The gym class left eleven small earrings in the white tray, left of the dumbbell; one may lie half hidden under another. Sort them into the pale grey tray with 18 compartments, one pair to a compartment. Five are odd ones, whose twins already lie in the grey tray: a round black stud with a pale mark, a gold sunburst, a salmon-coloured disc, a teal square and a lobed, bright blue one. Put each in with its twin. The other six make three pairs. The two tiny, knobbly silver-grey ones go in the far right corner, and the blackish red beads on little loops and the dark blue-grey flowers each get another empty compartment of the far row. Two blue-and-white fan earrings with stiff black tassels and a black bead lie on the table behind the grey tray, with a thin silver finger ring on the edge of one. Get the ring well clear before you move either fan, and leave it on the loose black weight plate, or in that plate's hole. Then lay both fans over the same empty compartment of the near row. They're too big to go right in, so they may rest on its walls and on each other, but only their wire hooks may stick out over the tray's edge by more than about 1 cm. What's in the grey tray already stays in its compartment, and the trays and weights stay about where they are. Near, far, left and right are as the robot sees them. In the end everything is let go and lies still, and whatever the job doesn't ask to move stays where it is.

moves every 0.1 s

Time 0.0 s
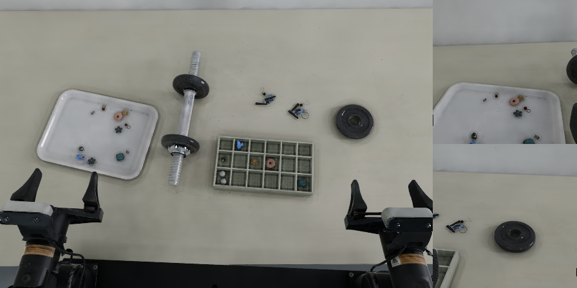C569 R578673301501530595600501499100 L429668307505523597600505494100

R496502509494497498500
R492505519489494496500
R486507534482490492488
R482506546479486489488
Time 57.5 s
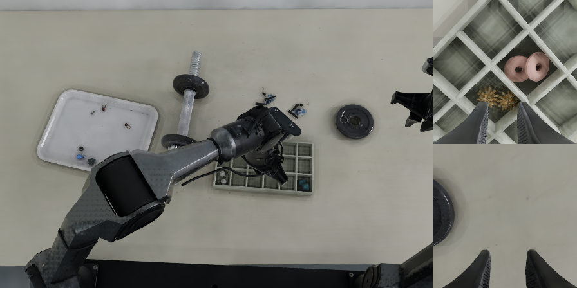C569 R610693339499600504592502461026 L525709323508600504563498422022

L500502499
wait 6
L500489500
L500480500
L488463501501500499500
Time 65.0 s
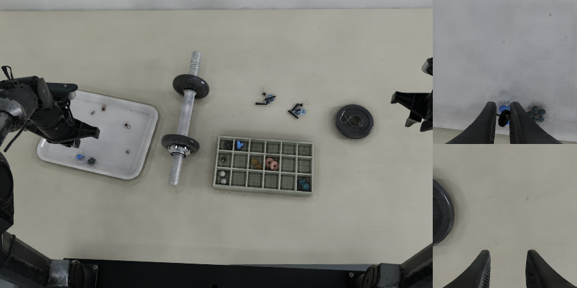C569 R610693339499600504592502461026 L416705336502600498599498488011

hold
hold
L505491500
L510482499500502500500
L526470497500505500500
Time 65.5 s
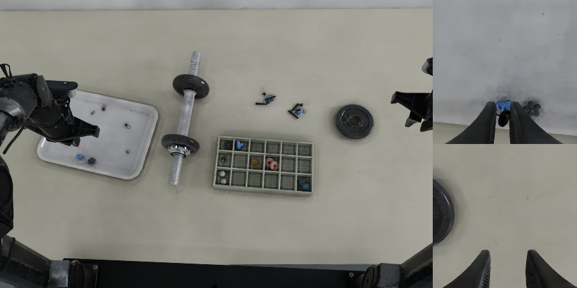C569 R610693339499600504592502461026 L417702336502600499599498487011

L540462496500507500500
L557463494501510500500
L566466493502511500500
L573474491504512499500
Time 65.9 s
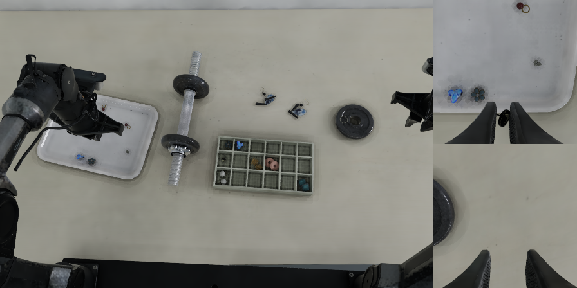C569 R610693339499600504592502461026 L437689334502600501596499473011

L576480491505512498500
L578488492505511498500
L578493492504509498500
L579500492502508498500
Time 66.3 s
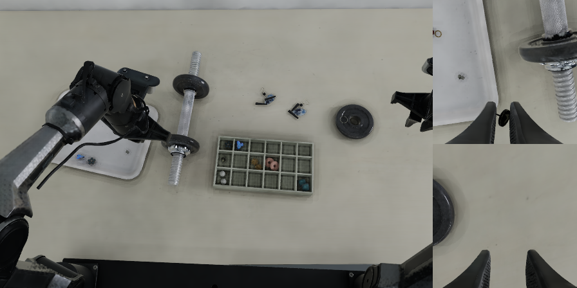C569 R610693339499600504592502461026 L464684331505600506591498459011

L578507493500507499500
L577517492498505500500
L575522492497504501500
L569533492496502502500
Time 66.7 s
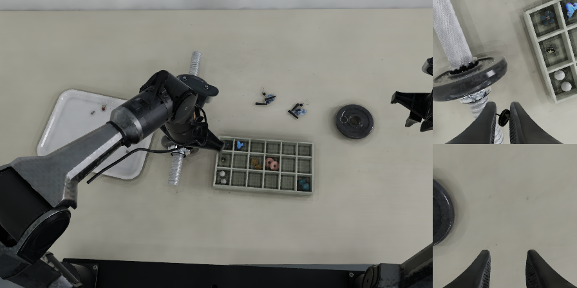C569 R610693339499600504592502461026 L490688328506600504587497452011

L563541493496501503500
L545546494495500504500
L531546496495498505500
L516537499497498503500
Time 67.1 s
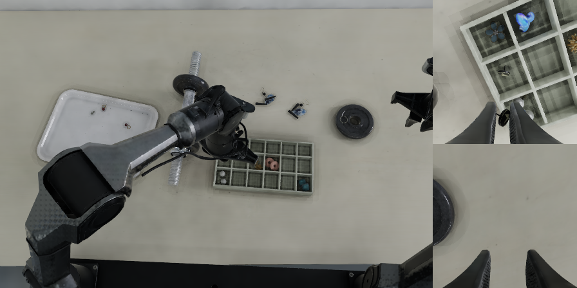C569 R610693339499600504592502461026 L503700326501600499587499450011

L509529500499497501500
L505520501
L504517500
L502513499
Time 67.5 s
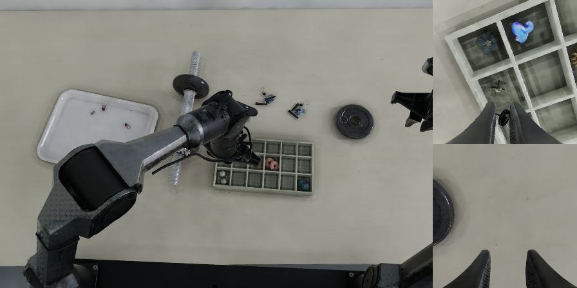C569 R610693339499600504592502461026 L505707326500600498588499452011

L501510498
L501508498
L501507498
L501507498500499501514
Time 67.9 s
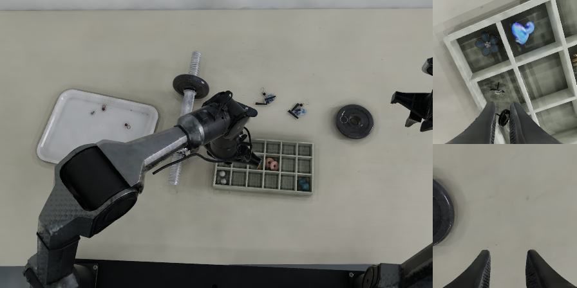C569 R610693339499600504592502461026 L505708326500600498588499452013

L501507498500499501506
L500506498
L500503499
hold
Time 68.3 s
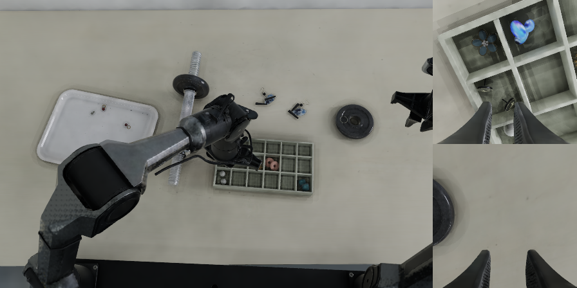C569 R610693339499600504592502461026 L505709326500600498588499453017

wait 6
L500490501
L500481500
L492464501502500497500
L484448501505500495500
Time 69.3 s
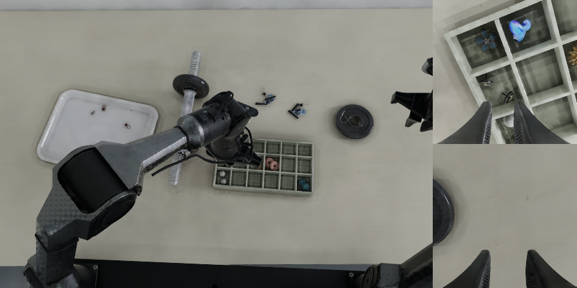C569 R610693339499600504592502461026 L505703326501600500588499453017

L462444503506498495500
L443449503505495497500
L426464503503492500506
L419475503502490501506
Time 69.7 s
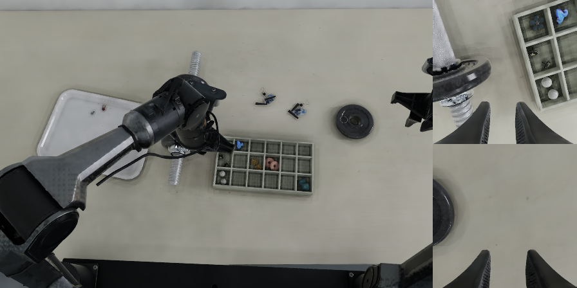C569 R610693339499600504592502461026 L491689327506600506591497458019

L416487502500488502507
L416494502499487503500
L417501501496485504505
L418506501494484505500
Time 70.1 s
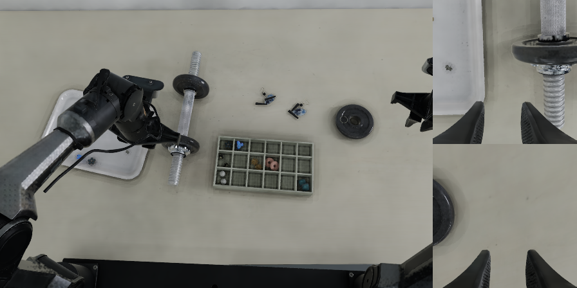C569 R610693339499600504592502461026 L460686330501600505597500476028

L419513500491483504500
L420518499490482504500
L425525497490481502500
L430531496490481501500
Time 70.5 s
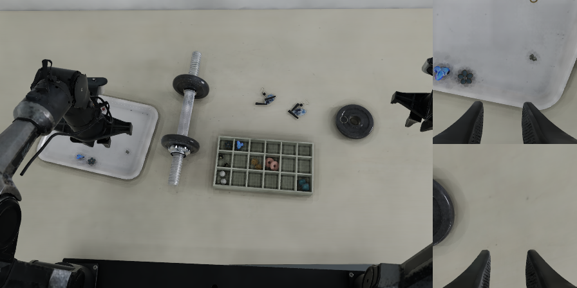C569 R610693339499600504592502461026 L436691331498600497600502496029

L443531497492484500500
L453529500496488500500
L468523501498492500500
L477518500499495500500
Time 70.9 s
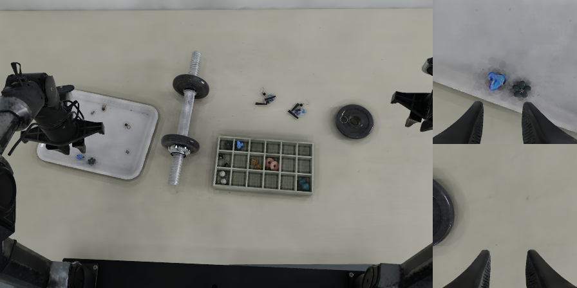C569 R610693339499600504592502461026 L418702330499599489599503514029

L488511499
L494505499
L497502499
L498501499
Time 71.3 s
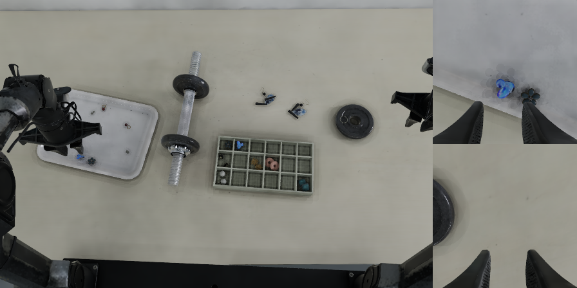C569 R610693339499600504592502461026 L417704330499599489599503516029

L498501499
L498501499
L498501499
hold
hold
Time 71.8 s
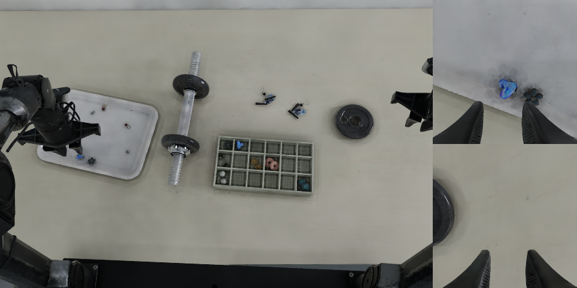C569 R610693339499600504592502461026 L416704330499599489599503515029

hold
hold
L501505500500495500500
L502510500500490501500
L502513500499485502500
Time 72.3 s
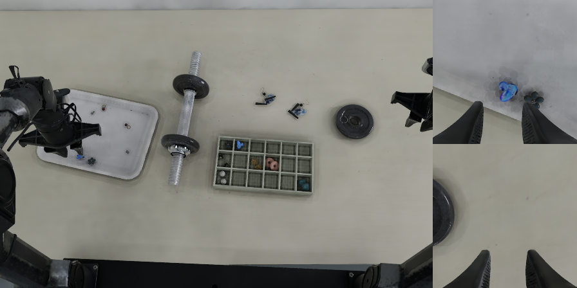C569 R610693339499600504592502461026 L416706330499599488598503520029

L502514500499483502500
L502518500499488501500
L502523500500494501500
L502522501
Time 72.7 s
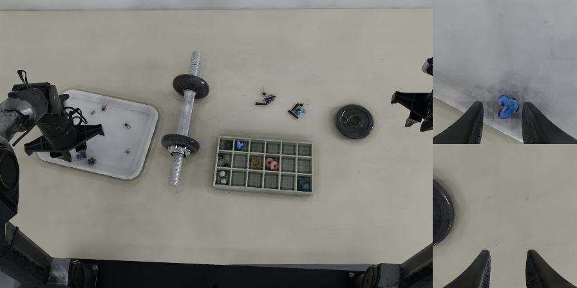C569 R610693339499600504592502461026 L416712330499599487595505531029

L501519501
L501512502
L501507502
L502505501
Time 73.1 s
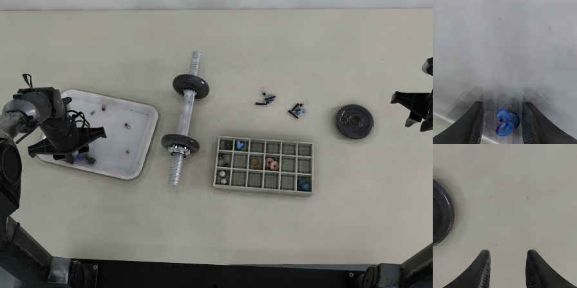C569 R610693339499600504592502461026 L416715330499599487595505531029

L502505501
L502504500
L501504500
L502505500500499500495
L502504500500499500495
L501504499500499500492
L500504498499499500492
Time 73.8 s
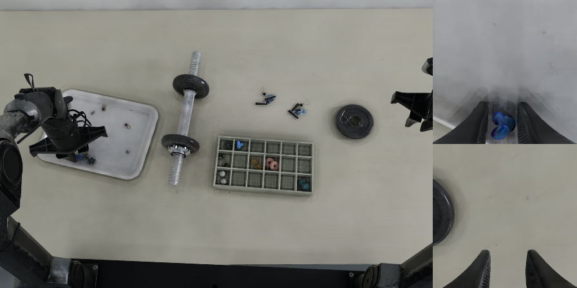C569 R610693339499600504592502461026 L416715331498599489595505531022

L500504498499499500492
L500504497499499500493
L499503496498499500494
L499503496498499500494
